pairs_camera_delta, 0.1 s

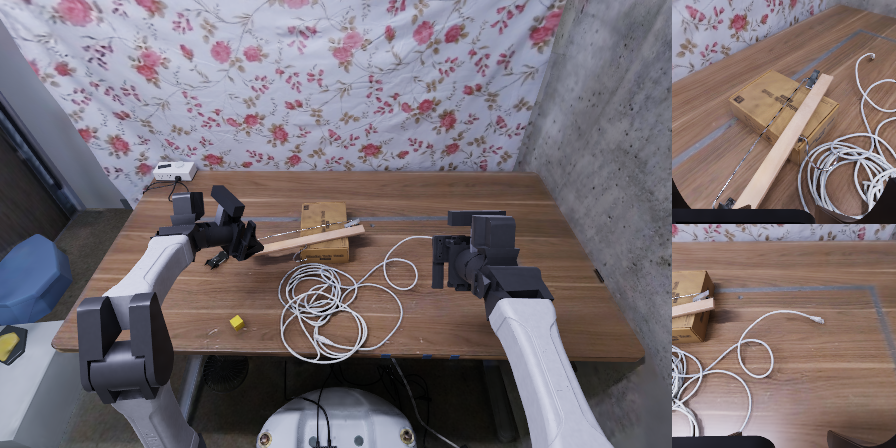R 245 109 726, 2 -8 100, 100 -1 -2, 73. L -208 47 890, 64 -10 76, 68 54 -51, 54. Camera 837, -2 -70 -71

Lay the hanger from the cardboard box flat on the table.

L: position x=+14 y=-2 z=+38 rotation rx=+2.3 ry=+10.0 rz=+8.9 grip=-1
